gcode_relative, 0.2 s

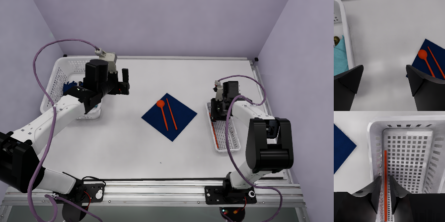R 338 -273 35, 45 17 -87, 8 -98 -15, 14. L 408 154 205, 84 -18 -51, -16 -98 7, 86. Camera -135 -37 869, 52 -2 -85, -1 -100 1

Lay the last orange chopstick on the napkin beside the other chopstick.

T1 G91 G1 X0.2 Y0.2 Z-0.3 A0.0 B0.0 C0.0 S13.0
